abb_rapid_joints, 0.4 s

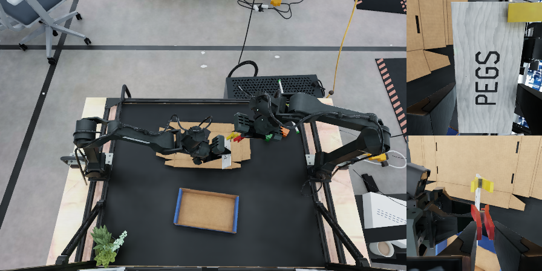R joints -15 81 81 -61 -7 75, 72 -127 238, 2 49 -87, 2 -87 -49, 14. L joints 6 106 62 13 5 -87, 37 -58 137, 0 -86 -50, 0 -50 86, 54. Camera -294 19 1025, 42 0 -91, 1 -100 0
T_ROB_R: MoveAbsJ [-15.4,81.3,81.1,-61.3,-6.6,75.0], vmax, fine, tool0;
T_ROB_R: g_MoveTo 13.5;
T_ROB_L: MoveAbsJ [6.3,105.5,62.3,13.1,5.0,-86.6], vmax, fine, tool0;
T_ROB_L: g_MoveTo 53.5;

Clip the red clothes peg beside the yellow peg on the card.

T_ROB_R: MoveAbsJ [-14.8,85.3,74.8,-51.1,-6.3,75.8], vmax, fine, tool0;
T_ROB_R: g_MoveTo 11.4;
T_ROB_L: g_MoveTo 11.6;
